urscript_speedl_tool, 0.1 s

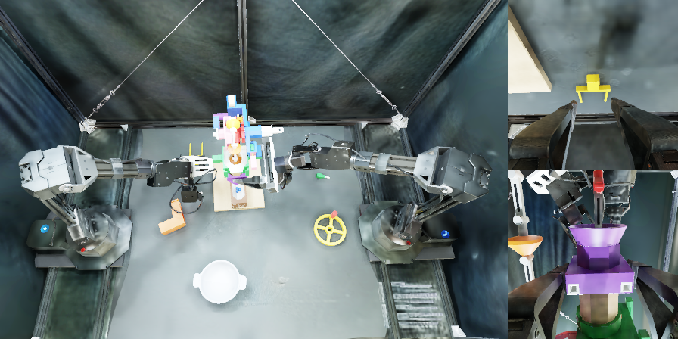R -36 793 373, -96 25 -7, 7 1 -100, 56. L -193 988 492, -4 87 49, -100 -1 -7, 34. Camera 1043, 1 90 43, 100 -2 0

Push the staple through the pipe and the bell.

speedl(in_tool([0.000, 0.000, 0.000, 0.00, 0.00, 0.00]), a=5) # right
rq_move(70) # right
speedl(in_tool([-0.003, -0.006, 0.064, 0.04, 0.11, -0.01]), a=5) # left
rq_move(111) # left
